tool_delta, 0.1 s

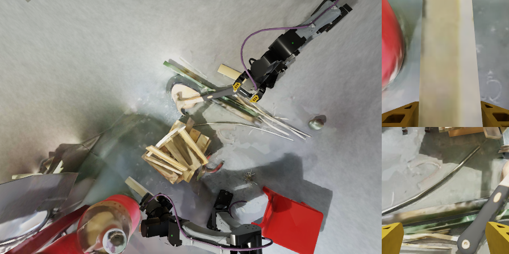R 229 785 270, -36 82 -45, -79 -2 61, 71. L -168 920 -199, -48 81 33, 63 6 77, 45. Camera 1007, 0 99 16, 100 0 0

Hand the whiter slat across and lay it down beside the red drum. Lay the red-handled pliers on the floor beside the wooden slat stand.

R501496500503500500501 L484485540507497499455
